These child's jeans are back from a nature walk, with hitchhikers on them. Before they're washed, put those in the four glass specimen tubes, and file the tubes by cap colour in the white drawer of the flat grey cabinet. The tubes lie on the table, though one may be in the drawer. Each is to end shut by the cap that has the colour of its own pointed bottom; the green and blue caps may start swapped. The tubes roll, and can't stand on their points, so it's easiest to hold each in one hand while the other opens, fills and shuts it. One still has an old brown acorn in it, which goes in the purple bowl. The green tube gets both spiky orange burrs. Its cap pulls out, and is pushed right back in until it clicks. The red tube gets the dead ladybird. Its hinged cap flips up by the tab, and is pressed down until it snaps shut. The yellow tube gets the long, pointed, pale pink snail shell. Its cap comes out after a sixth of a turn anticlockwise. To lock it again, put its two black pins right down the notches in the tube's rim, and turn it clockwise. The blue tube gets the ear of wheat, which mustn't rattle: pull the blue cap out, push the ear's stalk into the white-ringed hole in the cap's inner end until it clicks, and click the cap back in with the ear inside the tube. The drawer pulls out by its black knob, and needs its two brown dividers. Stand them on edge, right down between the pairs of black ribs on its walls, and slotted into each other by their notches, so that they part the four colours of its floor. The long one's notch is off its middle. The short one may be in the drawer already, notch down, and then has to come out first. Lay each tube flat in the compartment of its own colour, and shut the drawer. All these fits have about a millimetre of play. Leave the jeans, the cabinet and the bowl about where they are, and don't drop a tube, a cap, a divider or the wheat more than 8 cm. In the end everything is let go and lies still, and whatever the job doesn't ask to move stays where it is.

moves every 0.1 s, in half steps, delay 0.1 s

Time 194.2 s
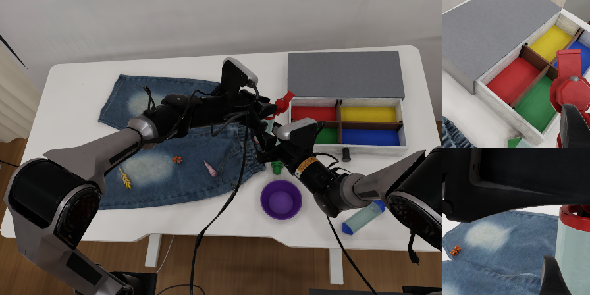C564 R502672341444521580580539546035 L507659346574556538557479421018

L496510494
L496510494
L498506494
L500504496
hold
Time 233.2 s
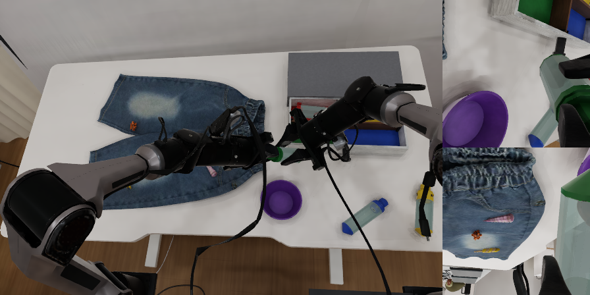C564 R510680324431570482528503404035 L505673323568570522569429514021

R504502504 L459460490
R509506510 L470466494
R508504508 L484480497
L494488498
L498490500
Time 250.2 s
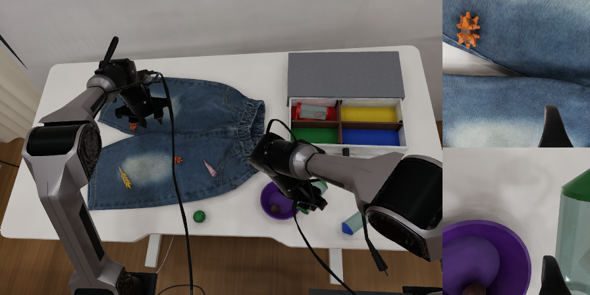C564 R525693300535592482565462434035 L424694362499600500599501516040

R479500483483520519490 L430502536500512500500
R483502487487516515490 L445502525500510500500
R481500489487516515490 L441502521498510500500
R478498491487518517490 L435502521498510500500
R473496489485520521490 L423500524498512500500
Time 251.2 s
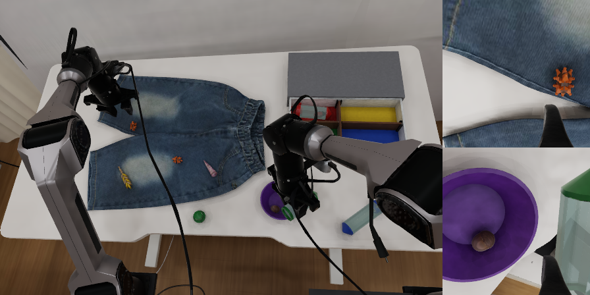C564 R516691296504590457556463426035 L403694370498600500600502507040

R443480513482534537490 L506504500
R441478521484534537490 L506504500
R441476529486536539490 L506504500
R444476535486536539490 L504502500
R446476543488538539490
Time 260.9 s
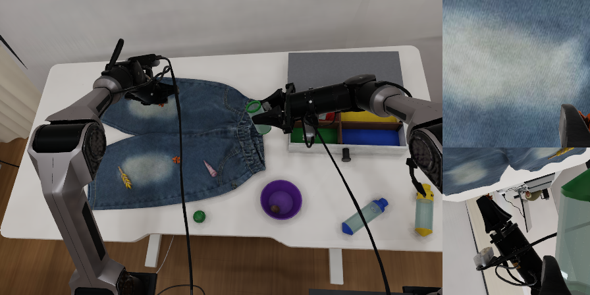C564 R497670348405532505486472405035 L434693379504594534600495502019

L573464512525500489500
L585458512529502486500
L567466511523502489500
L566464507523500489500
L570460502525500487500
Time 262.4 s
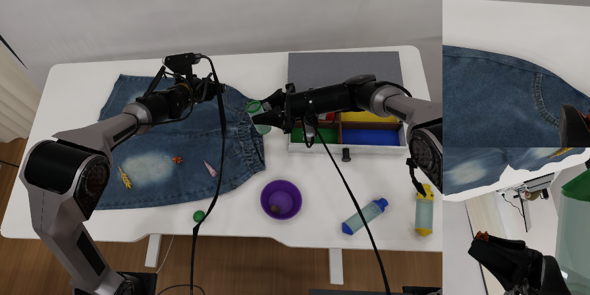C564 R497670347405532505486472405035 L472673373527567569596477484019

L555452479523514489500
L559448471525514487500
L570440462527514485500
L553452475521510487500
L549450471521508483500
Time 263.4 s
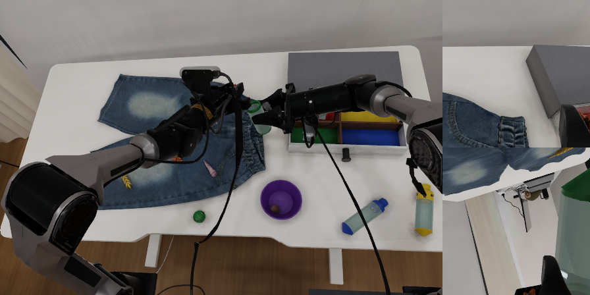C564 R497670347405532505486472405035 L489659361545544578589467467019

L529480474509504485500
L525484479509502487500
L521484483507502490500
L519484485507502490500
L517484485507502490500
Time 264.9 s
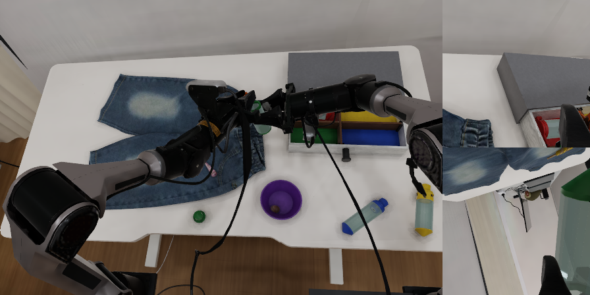C564 R497670347405532505486472405035 L495657354551534579584461463019

L502494500
hold
hold
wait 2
L504508498
L506514496
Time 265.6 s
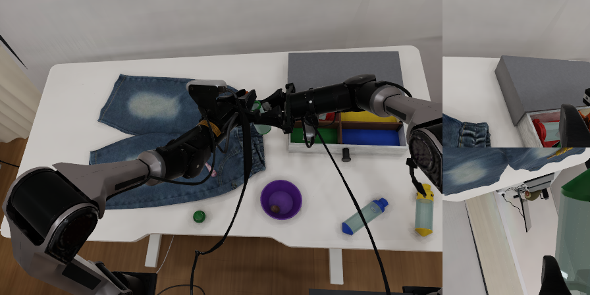C564 R497670347405532505486472405035 L495656354551533579584460463019

L506518496
L506528494
L506534494
L506534492
L504528494
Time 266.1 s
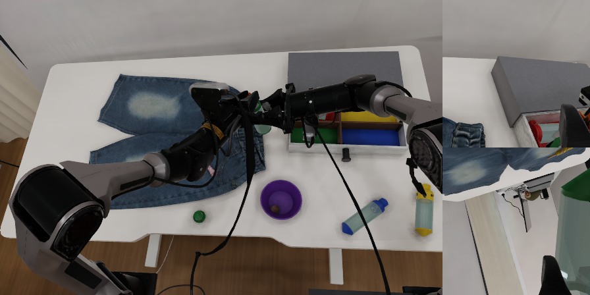C564 R497670347405532505486472405035 L497657353551532580583459462019

L502522496
L500518498
L498518498
L498518498
L498514498
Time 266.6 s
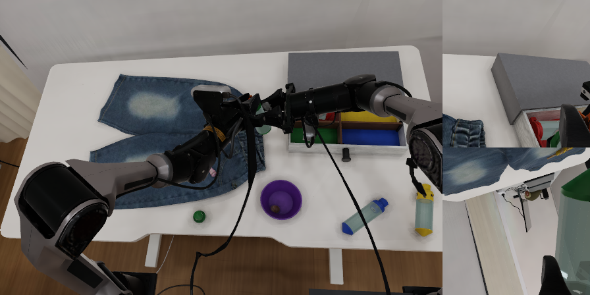C564 R497670347405532505486472405035 L497659353551532580584460463019

L500508498
hold
hold
hold
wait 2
L500500500500500500514
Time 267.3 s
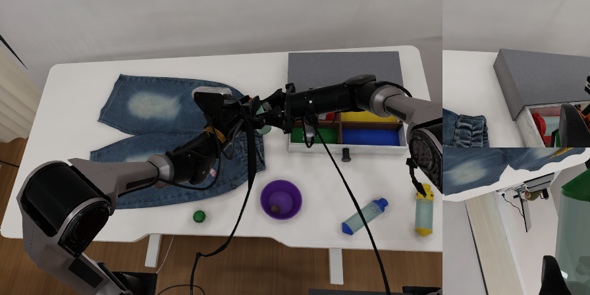C564 R497670347405532505486472405035 L497660352551533579584460463019

L500500500500500500512
L500500500500500500507
hold
hold
hold
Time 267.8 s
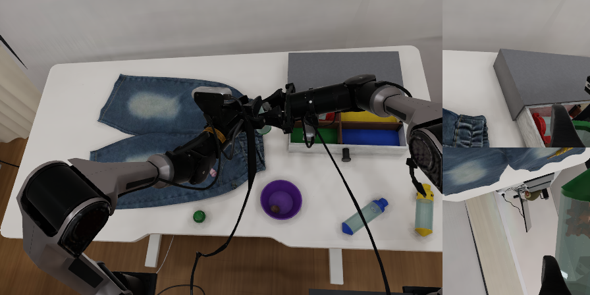C564 R497670347405532505486472405035 L497660352551533579584460463031

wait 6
R507506474498500496490 L484476493
R515512445496498492490 L469452484
R519512437496496492490 L461440482
R512502461500498494490 L459464486486496497500
R505496486 L459494488474492493500
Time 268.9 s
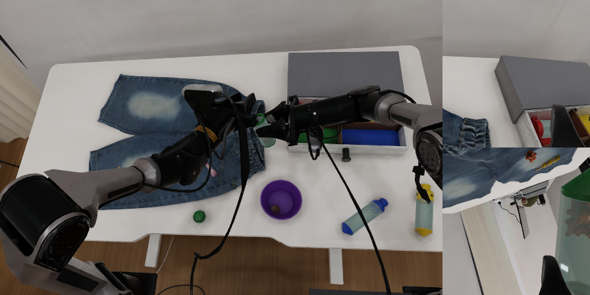C564 R500673339406534501487468406035 L492653350550533580584460463031

R502492498 L464526494463486488500
R502492502 L468540502459484486500
R502494502 L470544508459482486500
L471544512459480486500
L471544514461480488500
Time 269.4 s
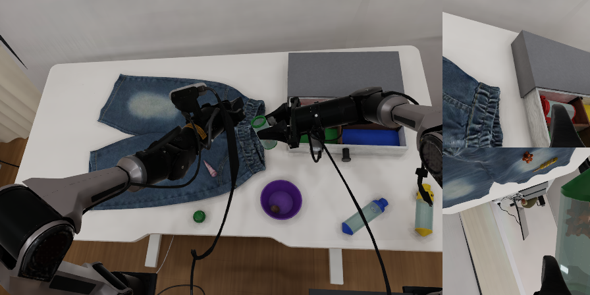C564 R500671339406535502486469406035 L485660350545549575582445486031

L467548514460478492500
L459554512460480500500
L452560510458480506500
L442564505457482512506
L436566501457484514506
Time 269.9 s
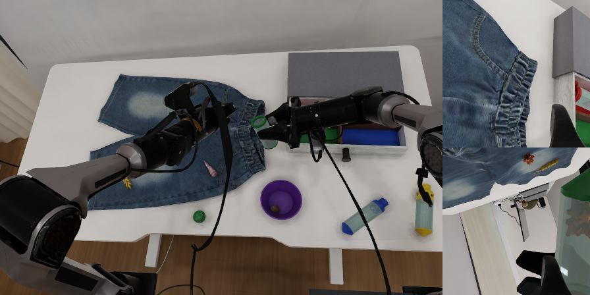C564 R500672338407535502486470406035 L477671352535568565583445513033

L452546499469490512500
L454542494468488510500
L450542493464484508500
L445540491460476506500
L445538489462472502500
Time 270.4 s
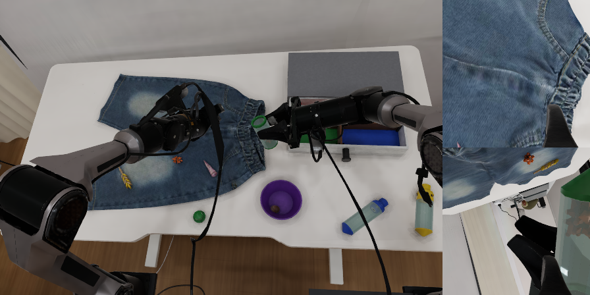C564 R500672338407535502486470406035 L467681351525584549584456533036

L447530487464466500500
L451526487466464498500
L453522486468460498500
L453522484470460498500
L451520483470460500505
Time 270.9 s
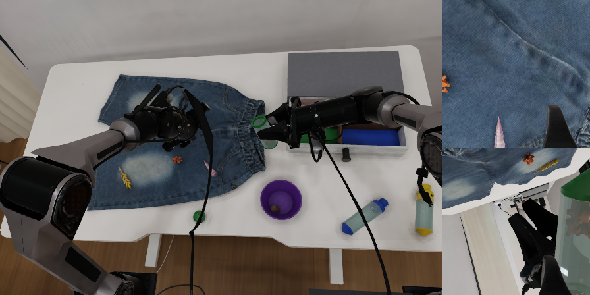C564 R500672338407535502486470406035 L458687347516593533569466564037

L451518483470460500505
L451516481470458502500
L451514481470458502500
L451512479472458503500
L451510477472458505500
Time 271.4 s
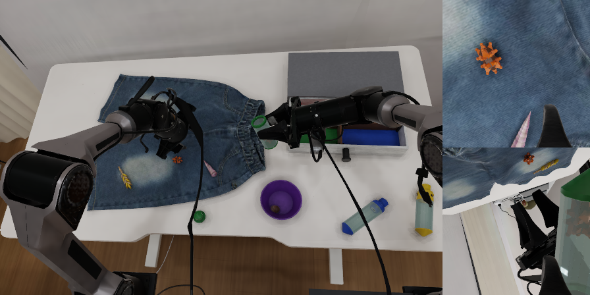C564 R500672338407535502486470406035 L450691344509598519548479585041

L463506484480472505500
L465504484482474505500
L465504484482474505500
L465502484482472505500
L473500487486480505500
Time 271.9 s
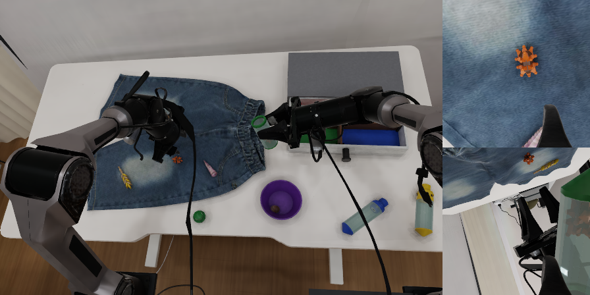C564 R500672338407535502486470406035 L445692342505599510532489594041

L475500487488484505500
L475500489488484505500
L473500487486482507500
L473498487486482507500
L473498485486480507500
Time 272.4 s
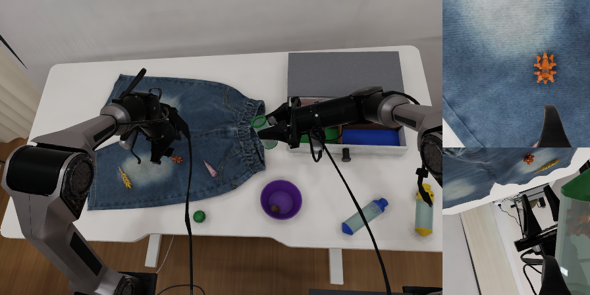C564 R500672338407535502486470406035 L442693340503600504522496597041

L477498489490486505500
L482498493492492504500
L486496495494496504500
L488496497496496502500
L488496497496496502500
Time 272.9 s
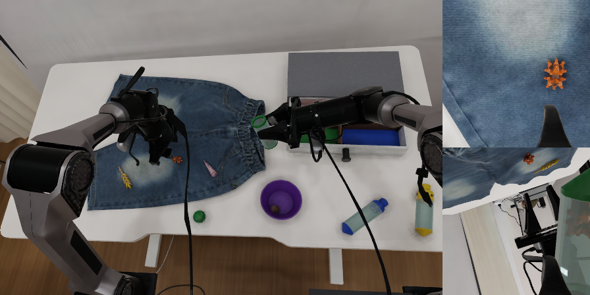C564 R500672338407535502486470406035 L441693339502600502519498598041

L490496497496496502500
L492496496
L494498498
hold
hold
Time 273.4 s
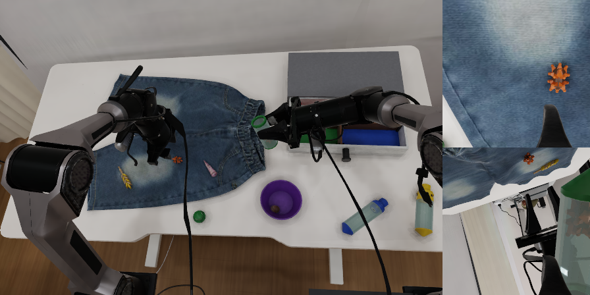C564 R500672338407535502486470406035 L439692339501600500517500599041

hold
hold
L500530500
L500552500
L500564500
L500556500
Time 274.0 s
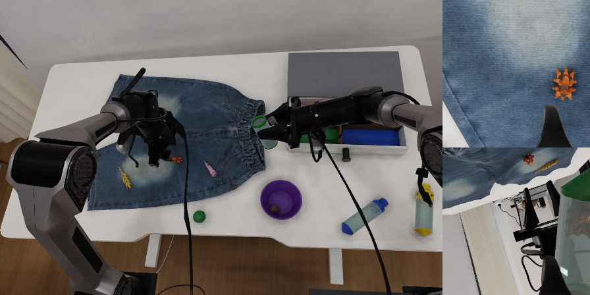C564 R500672338407535502486470406035 L439698338501600498517502599041

L502546500
L502538502
L502534502
L502530500
L500526498502502500500
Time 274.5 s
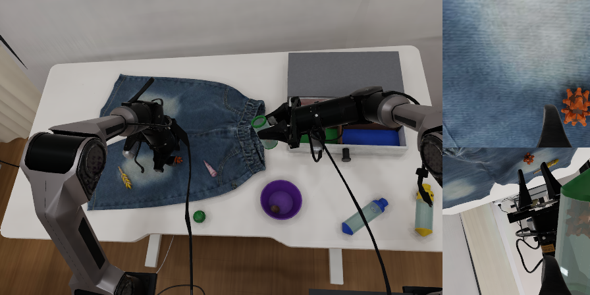C564 R500672338407535502486470406035 L439706339501600499517501599041

L500524498
L500522498
L500522500
L500518498
L500514498
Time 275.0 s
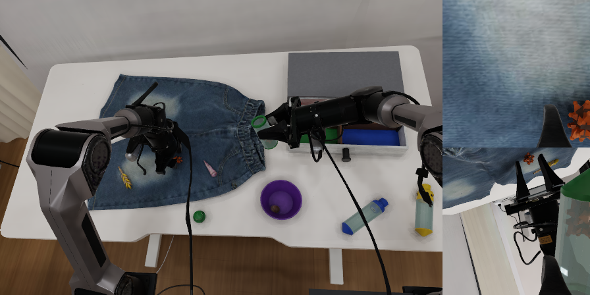C564 R500672338407535502486470406035 L439709339500600499517501598041

L502508498
L502506498
L502506498
L502506498
L500504498
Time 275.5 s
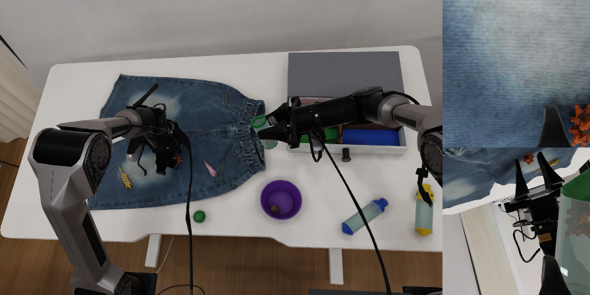C564 R500672338407535502486470406035 L439710339500600499518500598041

hold
hold
hold
L500500498498500500495
L500500498498500500495
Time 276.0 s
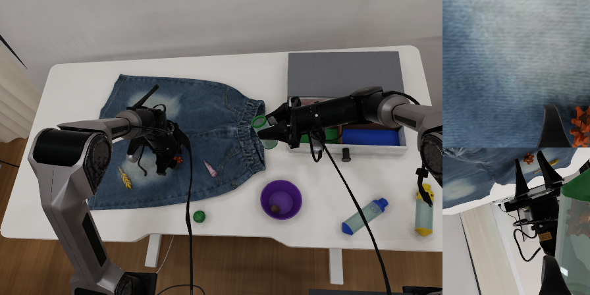C564 R500672338407535502486470406035 L439710339501600500518500598039

L500500498498500500492
L500500500500500500492
L500500502500500500492
L502500502500500500492
L500500502500500500492
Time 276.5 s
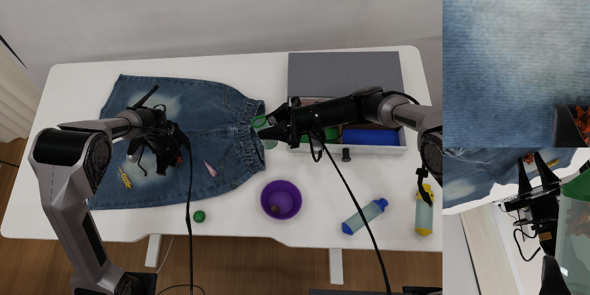C564 R500672338407535502486470406035 L439710339501600500518500598024

L500500502500500500492
L502500502500500500492
L500498502500500500492
L500498502500500500492
L500498502500500500495
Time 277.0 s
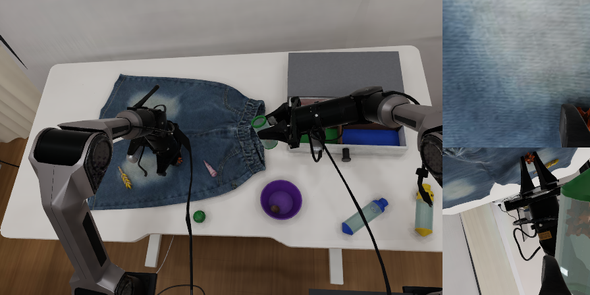C564 R500672338407535502486470406035 L439711339501600500518500598019

L500498502500500500506
hold
hold
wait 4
R502494504502500500490 L502470500502502500500
R504488508504502502490 L504440502
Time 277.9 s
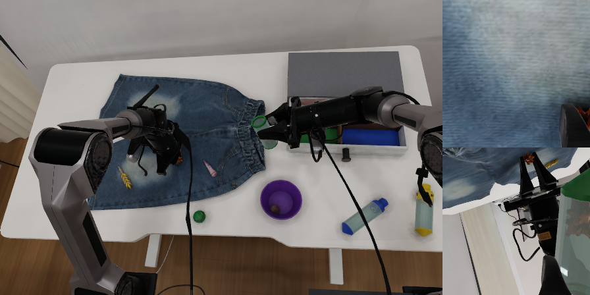C564 R500672338407535502486470406035 L439710339500600499518501598019

R507484512506502502490 L506416504504504500500
R507486512 L506430504
R507492510 L523448515514516495500
R504494508 L540462528522528493500
R504494508 L552464535528538493500
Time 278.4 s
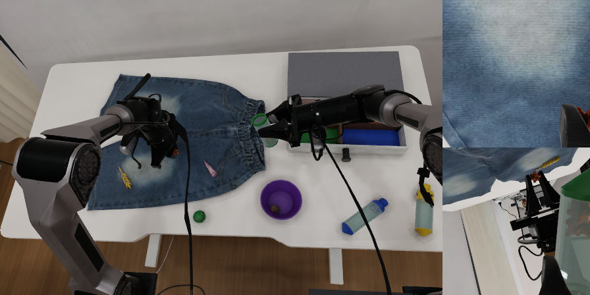C564 R501670339406535503486472405035 L441698340501600504524496597019

R504494508 L558464539532540490500
R504494508 L560464537534542492500
R502496506 L558464533534542492500
R500496504 L558462531534542494500
R500496504 L558460531534540494500
